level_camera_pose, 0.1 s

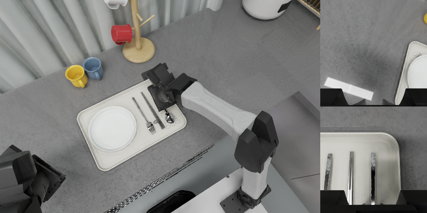R 22 741 355, -23 89 39, 87 0 50, 27. L -288 622 66, -34 83 45, 63 -16 76, 30. Camera 758, 1 90 43, 100 -1 0
R506685339477589539587500550027 L428656266466583545563484576030

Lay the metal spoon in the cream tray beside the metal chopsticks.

R506683339476588541587501550025
